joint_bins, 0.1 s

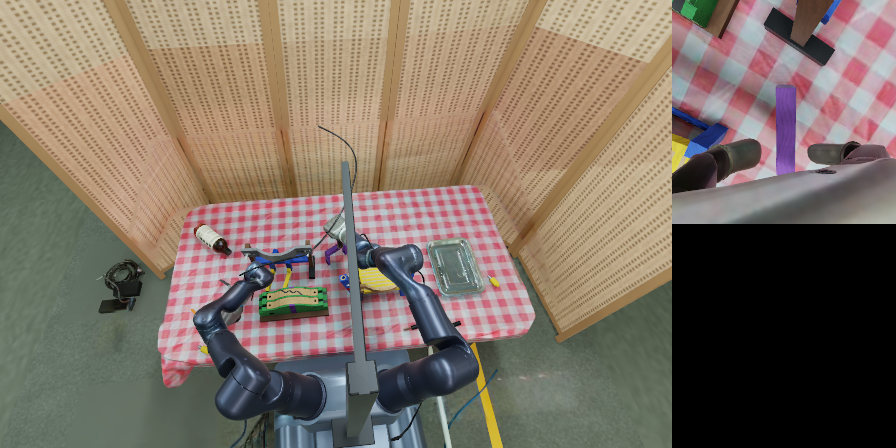R joints 107 -88 -21 -64 -8 23 -22, 550 -1 142, -7 14 -99, 86 51 1, 36, tips -11 90 122, -27 120 149, -30 76 98, -43 78 82, -58 81 72. L joints -47 -99 -60 -64 -42 96 20, 383 387 33, 67 -3 -74, -46 77 -45, 19, tips -3 93 114, 16 109 145, 17 78 90, 32 83 76, 51 85 69. Camera -151 23 1282, 56 -2 -83, -7 -100 -2

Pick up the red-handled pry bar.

128 128 128 128 128 128 128 107 128 128 128 128 128 128 128 128 128 128 128 128 128 128 128 128 127 129 129 129 126 128 0 128 128 128 128 128 128 128 128 128 128 128 128 128 128 128
